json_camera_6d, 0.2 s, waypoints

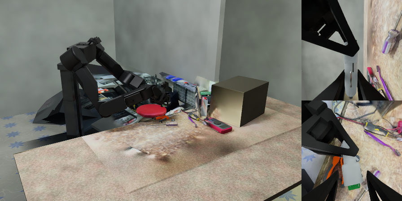R 93 24 1881, 56 58 60, 69 8 -72, 47. L 123 17 1915, 27 28 -92, 5 95 31, 18. Camera 793, 0 -94 -34
{"right": {"position": [0.093, 0.024, 1.881], "rotation": [0.464, -0.813, 0.351, 0.690, 0.084, -0.719], "gripper": 0.047}, "left": {"position": [0.123, 0.017, 1.915], "rotation": [-0.962, 0.131, -0.238, 0.054, 0.950, 0.308], "gripper": 0.018}}

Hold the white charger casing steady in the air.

{"right": {"position": [0.093, 0.024, 1.882], "rotation": [0.461, -0.814, 0.353, 0.691, 0.080, -0.718], "gripper": 0.049}, "left": {"position": [0.123, 0.015, 1.913], "rotation": [-0.965, 0.130, -0.226, 0.054, 0.947, 0.315], "gripper": 0.012}}
